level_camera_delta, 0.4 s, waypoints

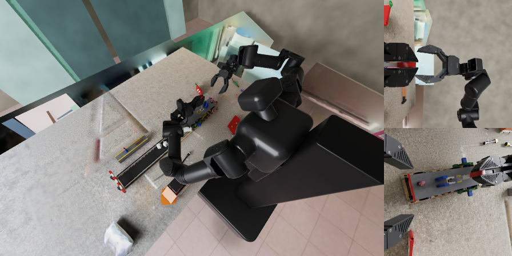R 169 819 831, -42 87 -27, -54 0 84, 89. L 66 773 717, 71 -3 70, 70 2 -71, 10. Camera 996, -1 85 52, 100 1 0

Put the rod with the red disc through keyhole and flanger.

R500500500500500500501 L500516500497499500490
